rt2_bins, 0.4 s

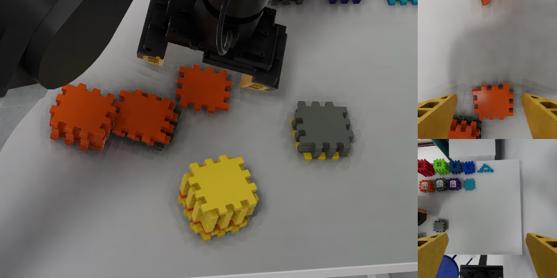R 276 -352 301, 46 1 -89, 0 -100 -2, 94. L 308 -3 24, 21 -2 -98, -29 -96 -4, 77. Camera -247 215 721, 54 -24 -81, -15 -97 19

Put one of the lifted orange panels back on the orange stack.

0 128 128 128 128 128 128 0 114 132 126 136 158 135 43
